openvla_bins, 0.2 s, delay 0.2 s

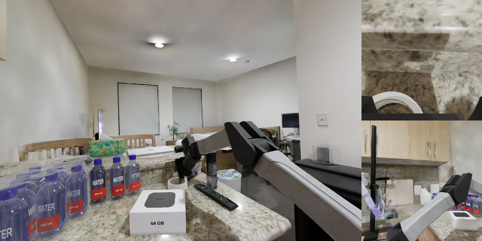R 20 316 729, -32 67 67, 89 -3 45, 44. Camera 323, -3 -100 2

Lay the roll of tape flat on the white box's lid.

128 128 128 128 128 128 144
